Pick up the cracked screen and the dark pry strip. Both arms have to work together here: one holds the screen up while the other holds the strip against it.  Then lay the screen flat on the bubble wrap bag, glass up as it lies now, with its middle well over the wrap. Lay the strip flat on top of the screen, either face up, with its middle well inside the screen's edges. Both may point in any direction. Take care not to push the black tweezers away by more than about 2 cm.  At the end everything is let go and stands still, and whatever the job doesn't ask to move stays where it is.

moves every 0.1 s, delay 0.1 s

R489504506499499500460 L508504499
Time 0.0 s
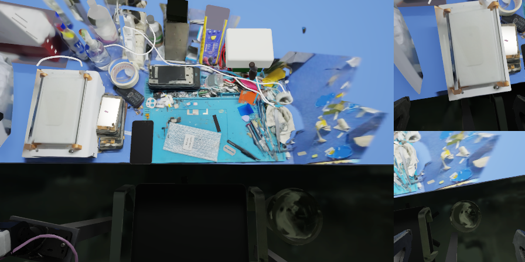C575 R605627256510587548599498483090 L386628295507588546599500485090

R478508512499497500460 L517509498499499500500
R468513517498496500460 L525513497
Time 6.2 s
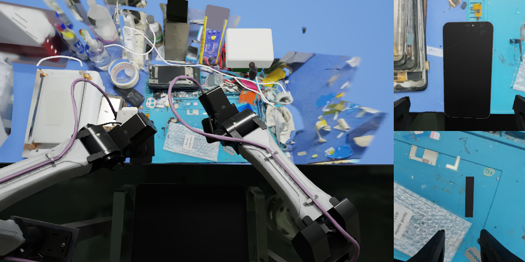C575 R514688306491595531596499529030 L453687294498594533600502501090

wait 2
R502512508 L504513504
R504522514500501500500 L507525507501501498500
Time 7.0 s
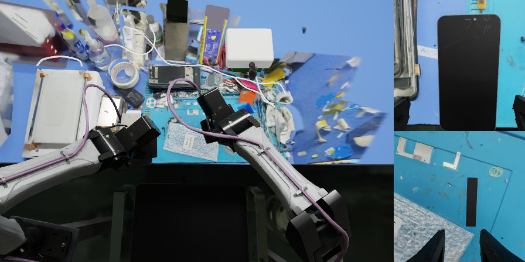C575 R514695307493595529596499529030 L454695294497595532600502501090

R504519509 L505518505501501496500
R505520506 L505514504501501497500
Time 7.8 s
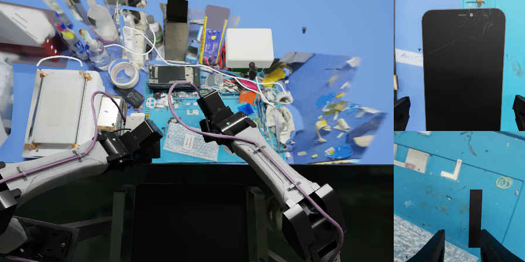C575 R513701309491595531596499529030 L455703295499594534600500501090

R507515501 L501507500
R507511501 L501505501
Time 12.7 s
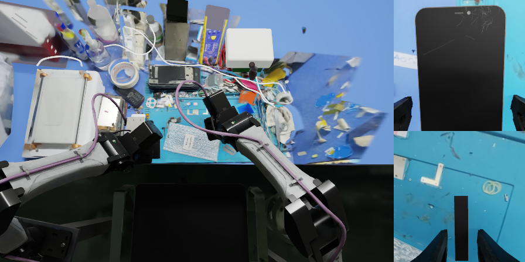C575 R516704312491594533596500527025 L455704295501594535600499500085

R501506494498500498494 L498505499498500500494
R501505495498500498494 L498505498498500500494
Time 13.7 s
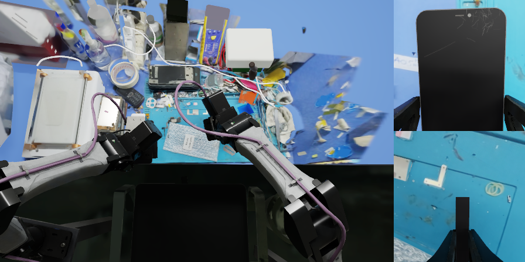C575 R515704312490594534596501527010 L455704296502594535600498500072

R503488495498500498500 L498489497
R503471495 L498472497
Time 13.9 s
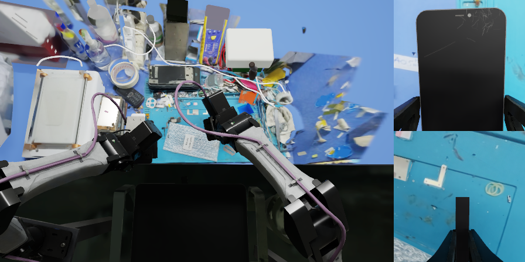C575 R515704312490594534596501527010 L455704296502594535600498500072

R503455495498500498500 L508463499497507498500
R501438499 L519456501497514494500
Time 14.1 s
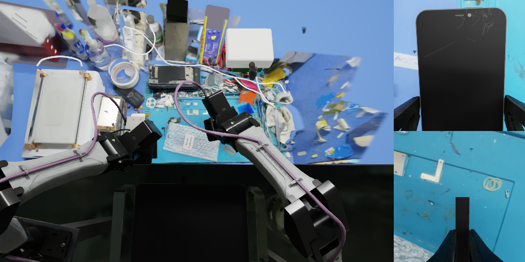C575 R516704310493595530596499526010 L455704295501595533600500499072

R498435497507495504500 L533454506499520490500
R497439491512491508500 L542455509500523488500
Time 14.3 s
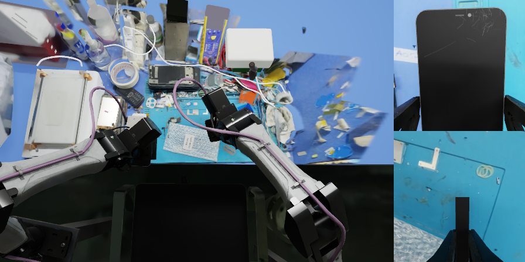C575 R517699309495596528596497526010 L456701294504596529600498493072

R499448480516486509500 L547461509499525487500
R493447484520483513500 L548467508499526488500
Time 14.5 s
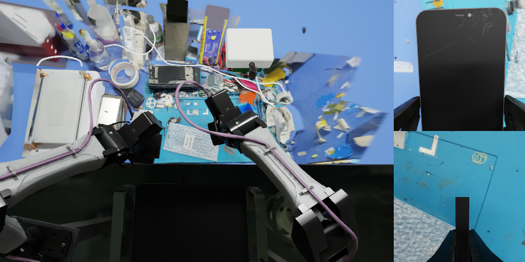C575 R521697303496596526596496529010 L462697295512596527598493482072

R487447492525482516500 L547476507498526489500
R483449496527481518500 L546484504497526490500
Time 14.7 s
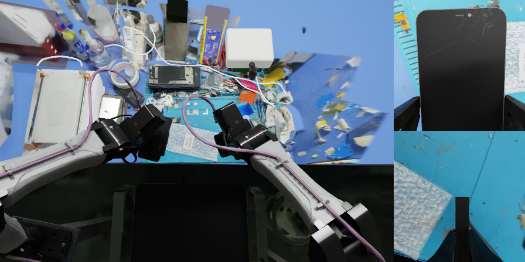C575 R524696296492596528594497535010 L469693297521595524595486471072

R482453497527481518500 L544487502497526490500
R480455500526482517500 L541485501498524490500
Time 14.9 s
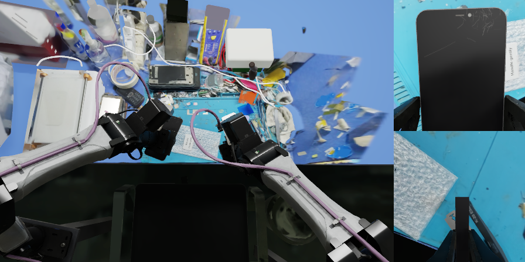C575 R525695291486593533591499542010 L475693298527595518590482460072

R478455506524485515500 L535483501499519491500
R476457511522486515500 L531483500499518491500
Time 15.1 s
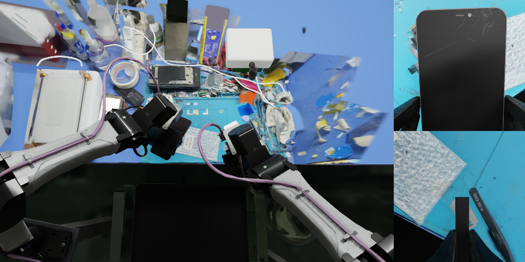C575 R526695287480591536588500548010 L480693298532594513584478451072

R474459513521488514500 L527484499499517491500
R475462511519489513500 L525485498500516492500
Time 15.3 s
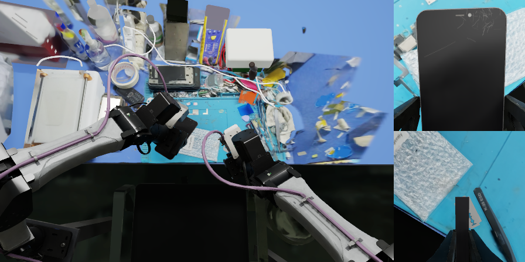C575 R525694286475588540585501552010 L484693298536593509579475445072

R476462511517490512500 L521485499500513492500
R476461515517491511500 L519484499500512493500
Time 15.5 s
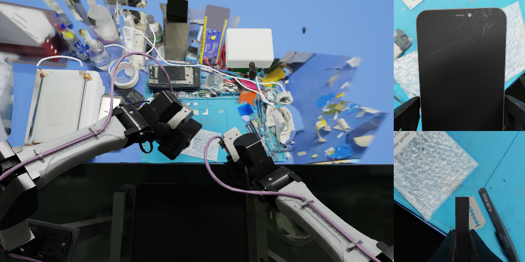C575 R524695285472587541584501555010 L486693297538592505575472440072

R475459518516491511500 L519484499500511492500
R475460519516491511500 L518484500501511492500
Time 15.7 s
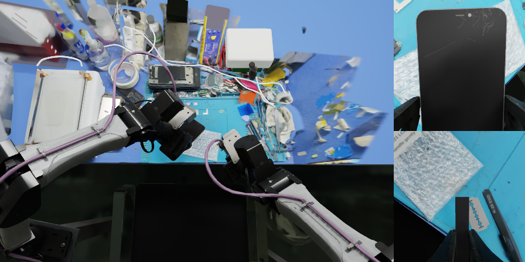C575 R523695285470585543582501557010 L488694296540591501571470436072

R476462518515492510500 L516484500501510493500
R478465517513493510500 L515484500501509493500
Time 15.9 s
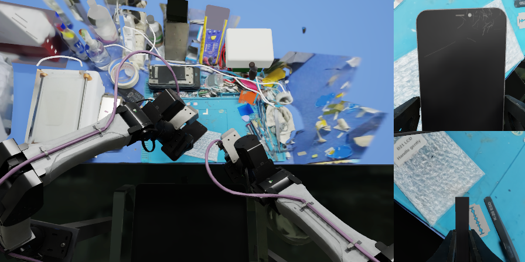C575 R522694286467584544581500559010 L489694295542591499567468433072

R480467515512493509500 L515483500501509493500
R481469514511494508500 L513483501501506494500
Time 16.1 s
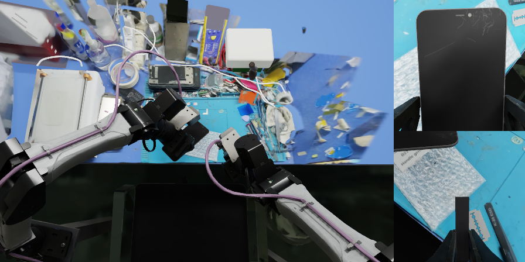C575 R521694287466582546580500560010 L490694295543590496564467431072

R483470513510495508500 L511484502501504495500
R484471512509496507500 L510484503502503495500
